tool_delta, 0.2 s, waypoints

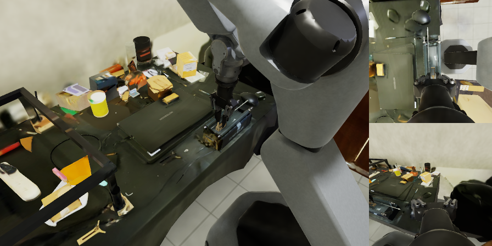R 324 540 973, -73 56 39, 48 1 88, 90. L 122 626 664, 0 100 0, 72 0 -69, 20. Camera 703, 0 68 73, 100 0 0

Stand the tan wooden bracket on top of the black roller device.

L500500480500501501499
